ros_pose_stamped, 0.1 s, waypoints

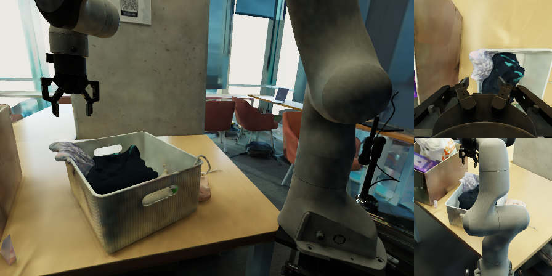R 647 162 279, 3 7 -100, -32 -95 -8, 70. Camera 17 513 415, 45 -84 -30, -87 -49 5
pose: {position: {x: 0.6470, y: 0.1624, z: 0.2788}, orientation: {x: -0.986, y: 0.161, z: -0.007, w: 0.037}}
gripper: {position: 0.0699}

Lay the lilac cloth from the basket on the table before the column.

pose: {position: {x: 0.6803, y: 0.1814, z: 0.2327}, orientation: {x: -0.986, y: 0.161, z: -0.007, w: 0.042}}
gripper: {position: 0.0700}
